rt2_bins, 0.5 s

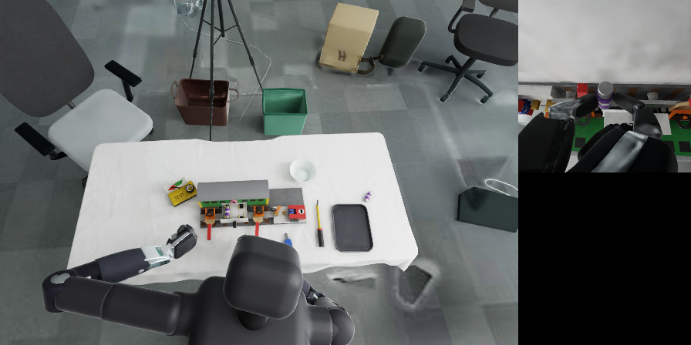R 266 33 62, 69 4 -72, -9 100 -4, 17, tips 17 21 127, 21 69 146, 6 39 86, -11 34 83, -29 33 81. L 274 261 150, 80 17 -57, 21 -98 0, 0, tips -34 23 127, -30 57 142, -11 34 85, 6 36 82, 22 39 80. Camera -10 -12 1197, 46 2 -89, 7 -100 2

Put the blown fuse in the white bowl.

0 137 82 134 120 120 129 255 128 128 128 128 128 128 128 128 128 128 128 128 128 128 128 128 128 128 128 128 128 255 128 128 128 128 128 128 128 128 128 128 128 128 128 128 128
